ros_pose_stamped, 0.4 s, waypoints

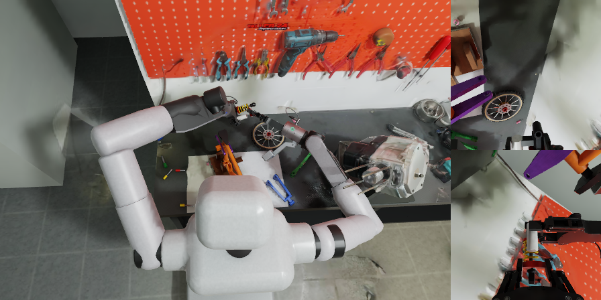R 517 -99 271, 61 79 -2, -42 35 84, 34. L 521 -36 254, 40 -36 -84, 91 20 35, 50. Camera -117 42 1152, 47 -3 -88, -5 -100 1
right_pose: {position: {x: 0.5168, y: -0.0992, z: 0.2707}, orientation: {x: 0.028, y: 0.715, z: 0.571, w: 0.402}}
right_gripper: {position: 0.0337}
left_pose: {position: {x: 0.5210, y: -0.0360, z: 0.2538}, orientation: {x: 0.633, y: 0.720, z: -0.004, w: 0.283}}
left_gripper: {position: 0.0504}

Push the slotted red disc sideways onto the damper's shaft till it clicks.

right_pose: {position: {x: 0.5267, y: -0.0986, z: 0.2726}, orientation: {x: 0.030, y: 0.715, z: 0.571, w: 0.403}}
right_gripper: {position: 0.0202}
left_pose: {position: {x: 0.5211, y: -0.0359, z: 0.2539}, orientation: {x: 0.633, y: 0.721, z: -0.004, w: 0.284}}
left_gripper: {position: 0.0370}
